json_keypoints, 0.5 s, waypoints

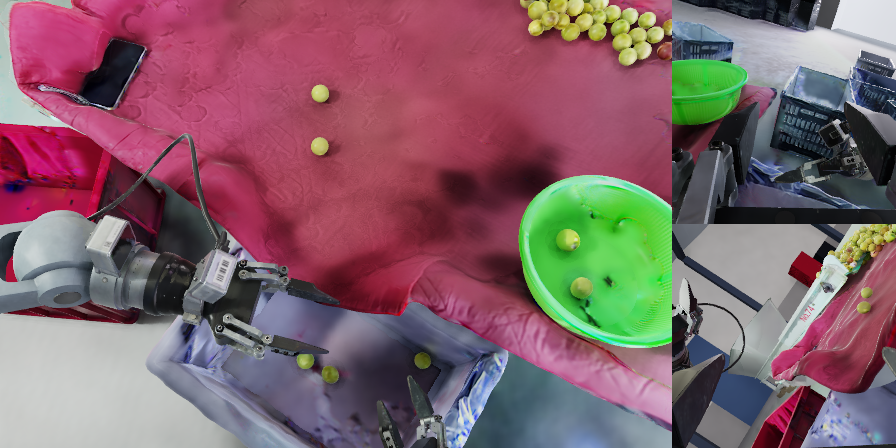R 288 -107 449, 72 67 17, 49 -32 -81, 101. L 310 -3 605, 15 -99 -8, -96 -16 23, 56. Camera 238 -53 1166, 31 14 -94, 37 -93 -1
{"right": {"points": [201.3, -187.1, 428.3, 258.1, -87.1, 498.0, 317.7, -126.1, 399.7]}, "left": {"points": [292.3, 115.5, 615.2, 273.5, -8.9, 614.0, 346.4, 3.5, 596.5]}}

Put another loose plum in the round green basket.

{"right": {"points": [201.2, -187.1, 428.2, 258.0, -87.1, 497.9, 317.6, -126.1, 399.6]}, "left": {"points": [342.7, 125.2, 584.3, 335.8, 0.5, 568.3, 406.0, 22.6, 548.0]}}
